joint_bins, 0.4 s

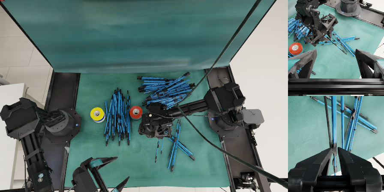R joints 10 26 -13 9 93 112, -105 -64 137, -10 -32 -94, -22 -92 33, 5. L joints -60 12 -16 64 94 -88, -258 96 365, 49 -76 -43, -84 -55 1, 70. Camera -287 19 980, 43 -2 -90, -4 -100 0

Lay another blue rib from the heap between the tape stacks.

124 142 97 115 118 117 0 128 128 128 128 128 128 255
